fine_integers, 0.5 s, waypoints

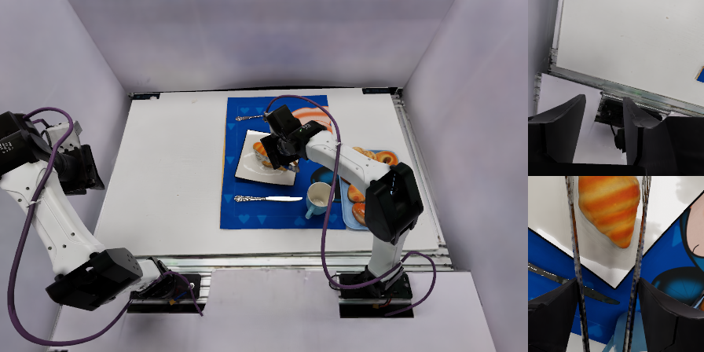R 367 -48 129, 45 19 -87, 45 -89 4, 59. L 198 435 287, 40 11 -91, 27 -96 1, 39. Camera -110 -1 898, 48 2 -88, 0 -100 -2
36693,-4789,12875,-28742,-7075,-7700,5862,19826,43529,28734,-29930,-4083,-6504,3874

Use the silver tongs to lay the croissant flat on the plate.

35631,-5143,17439,-28241,-6985,-8805,5710,19825,43531,28743,-29928,-4072,-6508,3962
